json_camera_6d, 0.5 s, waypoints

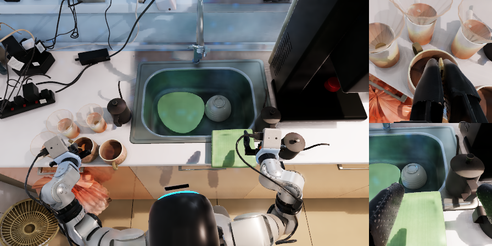R 242 36 748, 6 -62 78, 100 4 -4, 78. L -379 81 792, -31 -41 86, 86 -50 7, 2. Camera 862, -3 -44 -90
{"right": {"position": [0.242, 0.036, 0.748], "rotation": [0.006, -0.781, -0.625, 0.998, 0.040, -0.040], "gripper": 0.078}, "left": {"position": [-0.379, 0.081, 0.792], "rotation": [-0.402, -0.760, -0.511, 0.862, -0.502, 0.068], "gripper": 0.002}}

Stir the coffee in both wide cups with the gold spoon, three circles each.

{"right": {"position": [0.242, 0.037, 0.748], "rotation": [0.005, -0.781, -0.624, 0.998, 0.038, -0.040], "gripper": 0.078}, "left": {"position": [-0.359, 0.066, 0.792], "rotation": [-0.052, -0.909, -0.414, 0.955, -0.166, 0.246], "gripper": 0.000}}
